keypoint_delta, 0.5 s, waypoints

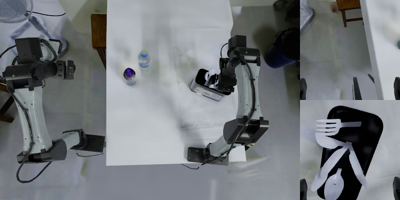R 340 880 300, 5 100 1, -14 2 -99, 97. L -325 762 307, 5 88 47, 99 0 -11, 98. Camera 1081, 2 97 23, 100 -2 0

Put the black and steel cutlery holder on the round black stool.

R447523526526503489472498494 L500500500
